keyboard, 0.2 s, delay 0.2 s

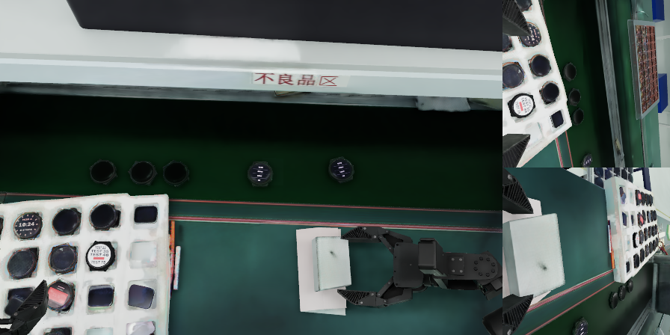R 162 830 147, -87 48 13, 14 0 99, 94. L -353 680 113, 25 59 77, 96 -3 -29, 108. Camera 878, 0 93 38, 100 0 0

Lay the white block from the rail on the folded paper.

R> d1 f4 z13
